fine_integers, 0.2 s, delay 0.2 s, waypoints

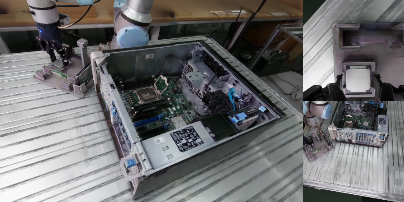R 65 -308 31, 0 0 -100, 71 70 0, 55. Camera 717 -271 494, -55 39 -74, 42 90 16
6534,-30836,3118,-12081,-28990,48,5538

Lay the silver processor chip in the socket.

6513,-30854,2705,-12095,-28983,32,5573
